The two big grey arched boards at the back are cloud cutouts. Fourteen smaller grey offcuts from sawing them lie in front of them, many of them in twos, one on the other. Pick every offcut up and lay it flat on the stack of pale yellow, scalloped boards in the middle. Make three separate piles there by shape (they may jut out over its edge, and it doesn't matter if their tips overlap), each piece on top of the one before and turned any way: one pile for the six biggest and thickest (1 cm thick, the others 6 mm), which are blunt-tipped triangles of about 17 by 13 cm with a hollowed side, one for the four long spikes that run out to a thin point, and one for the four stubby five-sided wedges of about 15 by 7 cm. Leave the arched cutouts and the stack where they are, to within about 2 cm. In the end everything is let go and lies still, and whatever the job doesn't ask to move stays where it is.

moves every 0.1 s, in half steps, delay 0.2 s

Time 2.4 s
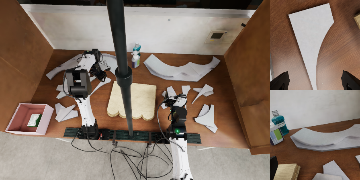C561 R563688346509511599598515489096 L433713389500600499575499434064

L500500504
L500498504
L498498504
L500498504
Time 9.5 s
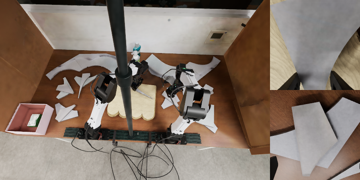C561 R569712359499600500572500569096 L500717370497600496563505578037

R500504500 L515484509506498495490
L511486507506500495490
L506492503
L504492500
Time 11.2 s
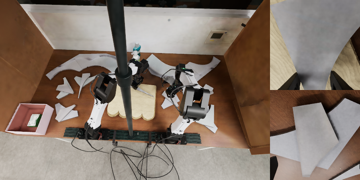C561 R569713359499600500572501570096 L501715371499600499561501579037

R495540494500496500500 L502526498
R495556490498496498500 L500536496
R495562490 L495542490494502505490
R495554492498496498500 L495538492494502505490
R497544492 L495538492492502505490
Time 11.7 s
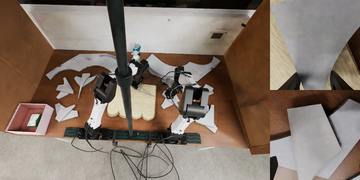C561 R568720359500600501571499570096 L502716373501600502561498579037

R498526498 L495536490493502507490
R498516502 L493536489493502507490
R498508502 L493536489493502507490
R498506502 L493536489493502507490
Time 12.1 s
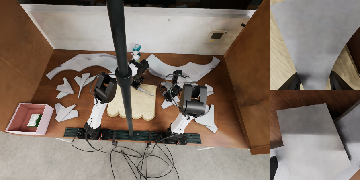C561 R568727358500600500571499571096 L503717373502600503561497579037

R498506500 L491536487491502507490
R498506500 L491536487491502507490
R498506500 L493532489493502507490
R496506500 L493528491493502507490
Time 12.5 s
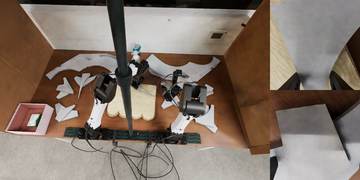C561 R568727358501600500571499571096 L503718373502600502561497579037

R498506500 L497516494
R498506500 L500506496
R498506500
R498506500
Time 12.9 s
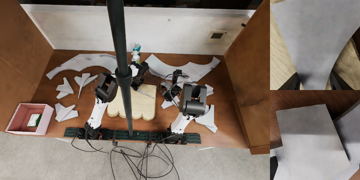C561 R568727358501600500571499571096 L502721372499600499561501579037

R498506500
R498506500
R498506500
R498506500
R498506500
R498506500
R498506500
R498506500
R498506500
R498506500
R498506500
R498506500
R498506500500500500460 L500498502502498498530
R498506500500500500460 L500498502502498498530
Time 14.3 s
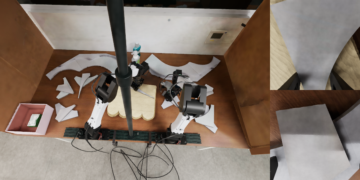C561 R568727358501600500571499571096 L502721372499600499561501579037

R498508496498500500460 L498500500500498500525
R497508494498502500460
R501468506502502500460 L503464508506498495500
R501426516508502499460 L509428513509498493500
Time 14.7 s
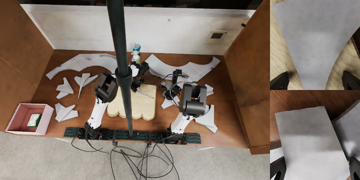C561 R569727359501600502570498571072 L502721372499600499561501579065

R485388509510502499490 L488406521509504493500
R467356513518502498490 L469396529511510491500
R433376490520504500490 L417420536509526493500
R407416466516508503490 L374444550510534495500
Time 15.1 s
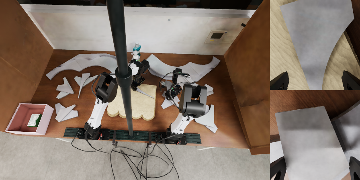C561 R566718356501600496568502573072 L501715372499600498563502577065

R380452441509512505490 L330464552506546499500
R366476422503516508490 L314480549504558502500
R360484422505520510490 L310484548504566502500
R358488423505522512490 L311480545506572501500
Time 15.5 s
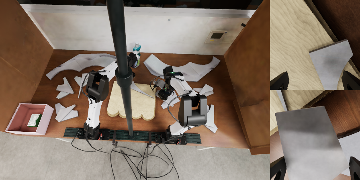C561 R546711348501600501564499577072 L477710380500600499574501567065

R379500429503524508490 L311480544506574501500
R400512439503526506490 L311482544506576503500
R438514458500526504490 L307480538507576505500
R463512471500524502490 L305476538507576505500
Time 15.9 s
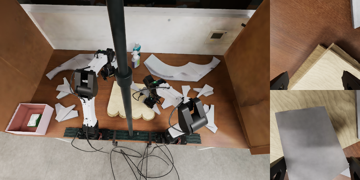C561 R525714336501600501564499577072 L445710388500600498590501544065

R485504487500520502490 L298488535507576507500
R493496495500516502490 L296504529503576510500
R498490500502512502490 L319520523503570510500
R498490500502510504490 L345528522505564510500
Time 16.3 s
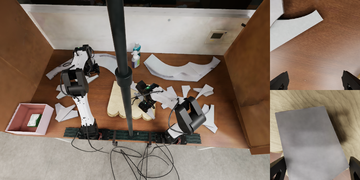C561 R521716332501600500569499572072 L413708395499600503599500515065

R498488500502508504490 L403544499496550502500
R496488500502506504490 L444556481490536499500
R498488502502506504490 L474538482492524499500
R498488502 L487522487496514498500
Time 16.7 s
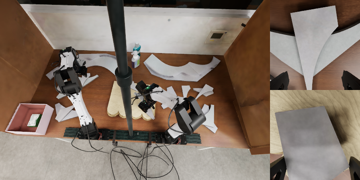C561 R521717332501600500571499571072 L394715395500600501600501491065

R496488502 L489512489498506500500
R496490500 L487510489
R498492500 L487508489
R498496500 L487508489
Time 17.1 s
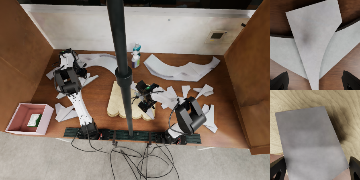C561 R521716332501600501572499569072 L394717395500600500599500484065

L489506491
L493504495
hold
hold
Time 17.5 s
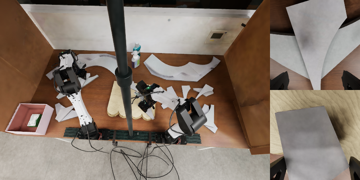C561 R520716332500600501572499569072 L393718394500600499599500485065

hold
R502510502 L500516496
R502522502 L497534494
R504532500 L499538490
R508540495 L497534492
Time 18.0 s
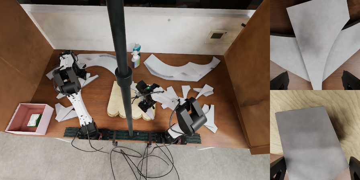C561 R520716333499600502572499569072 L393721393500600500599500485065

R507536493496498496490 L496524498
R505532493495498494490 L496516500
R505528493495498494490 L496512502
R507526493495498494490 L498510500
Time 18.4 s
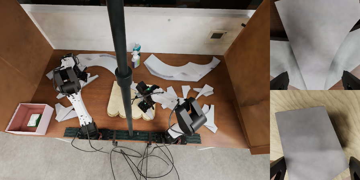C561 R519718333498600503572499569072 L392725393500600500599500485065

R509524493495498494490 L498510498
R509522493495498494490 L498508498
R509522493493498495490 L498508498
R509522493493498495490 L498508498
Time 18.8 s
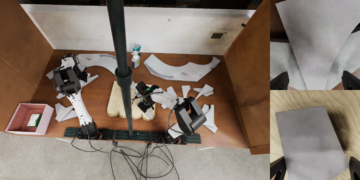C561 R519718334498600504572499569072 L392726393500600500599500485065

R507518493496498496490 L500508498
R504510496 L500506500
hold
hold
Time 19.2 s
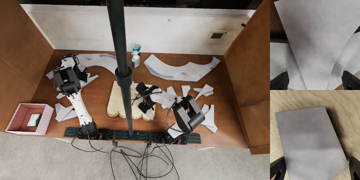C561 R520721332500600501572500569072 L392727393500600500599500485065

hold
hold
hold
R500502500500500498524 L500498500500500500460
R500502500500500498524 L500498502500500500460
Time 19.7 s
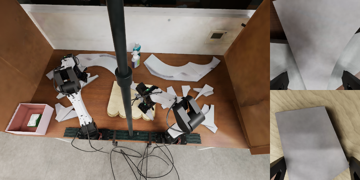C561 R520721332500600501572500570072 L392727393500600499599500485065

R502502500500500500520 L500498502500500500460
L500498502500500500465
R495470509504500504500 L497452508506500501465
R490440517509500505500 L494406517510500503465
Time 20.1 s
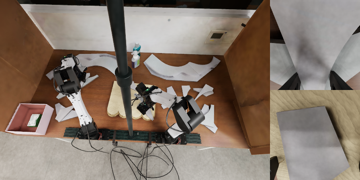C561 R520721332500600501572500570094 L392727393500600499599500485036

R511416531511508507500 L524370524514496505490
R527398552515516509500 L557350527518490504490
R565412570515530509500 L605378510514476503490
R589436576513538507500 L645406507514464503490
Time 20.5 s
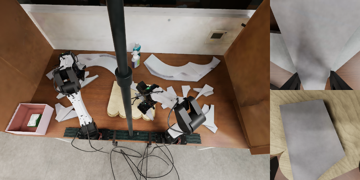C561 R523714334500600500574500567094 L394717392501600497599499486036

R619464575508546503469 L676440492512450499490
R634478576504550500469 L688468475506438495490
R643482573504552500484 L692476470506430495490
R647484571502552500500 L692474468508426495490
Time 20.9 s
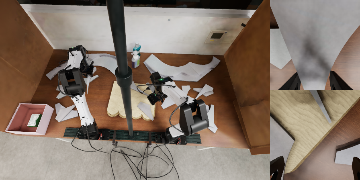C561 R542710345499600502590500544065 L420709392499600499600501500036

R655478568504552502500 L690470464510424495490
R659472572508554501500 L685468461510422495490
R667480571510558501500 L689470458510420495490
R673490568512560499500 L695470460510418495490
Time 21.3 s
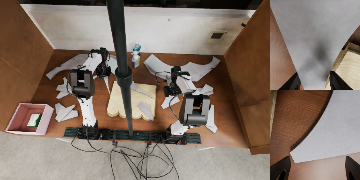C561 R569710355500600502599500512064 L452709386499600499596501528036

R656510556510554499500 L701472453509416493490
R639522549510548497500 L703478453509416491490
R567538528500530500500 L678498447505422491490
R507548509492514503500 L656510449503428490490
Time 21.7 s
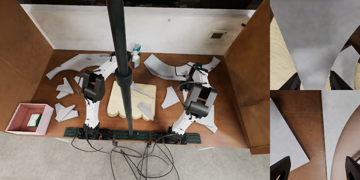C561 R596714363502600504599499483064 L486706379501600503582497557036

R486528505494506503500 L574526471498444496490
R488512505 L507538489490460503490
R494502503 L482528502492474503490
L484516501494484503490
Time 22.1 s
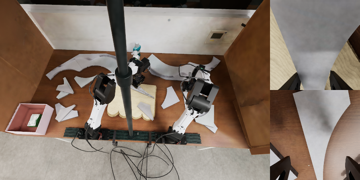C561 R598720363500600500598500479064 L503711371501600502567498574036

L493506495498492500490
R498500502 L499502494
R498500502 L499502494
L499500494
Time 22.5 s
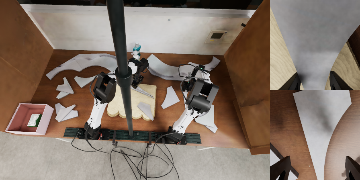C561 R597720363500600500597500478064 L501714372499600500562500578036

L499500494
L500498496
L502496498
L502494498
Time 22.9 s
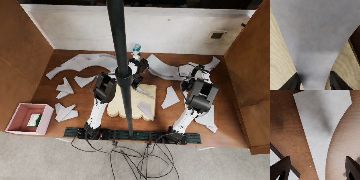C561 R597720364500600500597500476064 L500714371499600499561502579036

L504494498
L502494500
L504492500
L504492500
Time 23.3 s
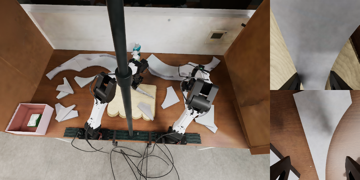C561 R597720364500600500597500476064 L500715371499600499561502580036

R500516500 L504504502
R498534498 L506518503
R495546492 L504526504
R493548487494500501500 L504530502
R495534492 L504528502
R497522494 L502530500
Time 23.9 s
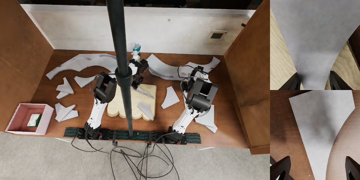C561 R597725364501600502597500476064 L502716373501600501561499580036

R500512496 L500528498494500505490
R499508494 L498528496494500505490
R499506494 L498528496494500505490
R499504494 L498524496494500505490
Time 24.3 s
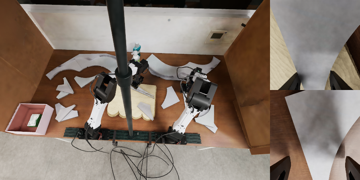C561 R597728365501600501597500477064 L502717373501600502561498580036

R499504494 L498524496494500505490
R499504494 L498520496
R499504494 L500510498
R500504496
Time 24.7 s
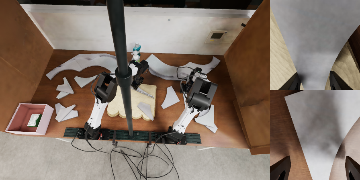C561 R597728364500600501597500476063 L502720373500600500560501580036

hold
hold
hold
R500500500500500500460 L500502502500500500530
R500500500500500500460 L500502502500500500530
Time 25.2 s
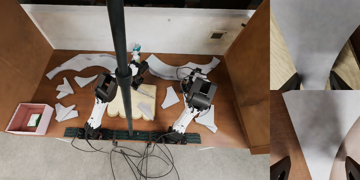C561 R597729364501600500597499476063 L502720373500600499560501580036

R500500500500500502460 L500500502500500500525
R496502500500498504464
R501460510506500501464 L507460509506500495500
R506418520510500499464 L511424515511500493500
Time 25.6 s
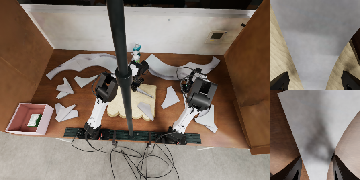C561 R598729364502600500597498476036 L502720372499600499560502580064

R484376526512492497490 L490404519511498491500
R467342539520484494490 L466398521511496493500
R422340551524468494490 L414420522510494495500
R391356554524456494490 L374440532510490495500
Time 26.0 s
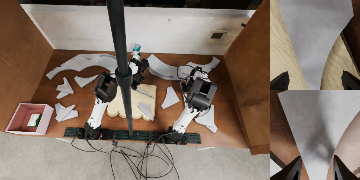C561 R594719362500600495598499479036 L500714372499600498560502580064

R351414540514444499490 L332462530506490497531
R332456526508440501490 L316478531504490500531
R322472526506438501490 L312482525504494500515
R320474531506438503490 L313480523506496499500
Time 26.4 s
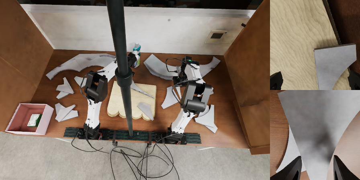C561 R570707369502600500600498507036 L476709378500600499550501587094

R318472531508436503490 L315476517508498499500
R316472533511436505490 L316476513508498501500
R311476523511434505490 L314480511506500501500
R311478517509434507490 L314484511506500501500
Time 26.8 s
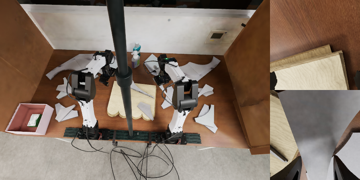C561 R542706372501600501592499538036 L448709382500600499541501591095

R333486517511440505490 L312484505504500502500
R357494519511448505490 L311482501504500504500
R418516500502468500490 L309486498505500506500
R462536483493484495490 L308486492503500506500
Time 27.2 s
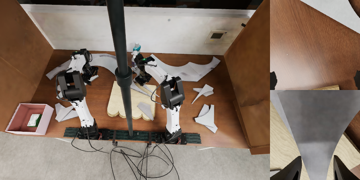C561 R509707373499600503572499570036 L412707384500600501531499595095

R491524489496494496490 L304494488503500508500
R500512496 L302502486505500510500
L324518488505500508500
R500496504 L349530492505502508500
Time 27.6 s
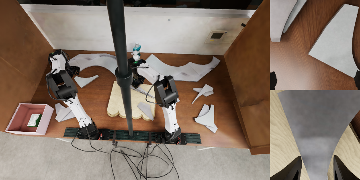C561 R504712371501600500567500574036 L379707382498600503523497597095

R500496504 L412550480496506500500
R500496504 L463564467489508493500
R500496502 L490544477491508495500
R500496502 L497524484496506496500
